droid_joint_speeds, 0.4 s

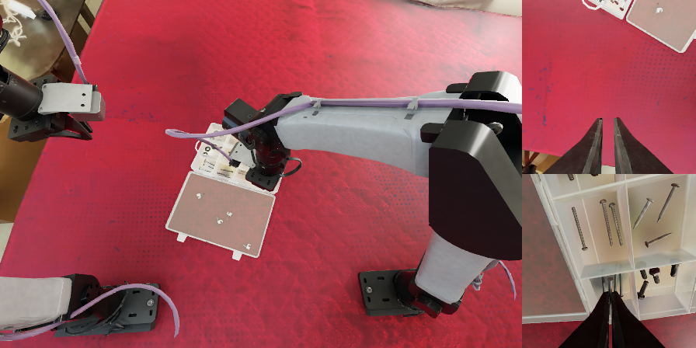R joints 48 120 83 -52 0 -12, 260 -25 39, 2 1 -100, 86 -50 1, 2. L joints 10 95 86 -78 13 92, 306 327 199, 9 -20 -97, -99 -13 -6, 10. Camera 50 12 562, 40 -4 -92, -5 -100 2

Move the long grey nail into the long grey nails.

[0.00, -0.02, -0.03, 0.03, 0.00, 0.01, 0.90, 0.00, 0.00, 0.00, 0.00, 0.00, 0.00, 0.90]
